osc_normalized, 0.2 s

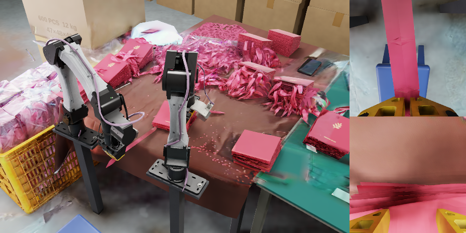R 270 -124 42, 10 2 -100, -99 -3 -10, 43. L -64 -18 62, 2 1 -100, -11 -99 -1, 4. Camera -664 -614 932, 66 39 -64, 50 -86 -1

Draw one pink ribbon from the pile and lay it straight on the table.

[0.002, -0.001, 0.001, 0.000, 0.000, 0.000, 0.10, 0.104, 0.058, 0.325, -0.026, 0.008, -0.005, 1.00]
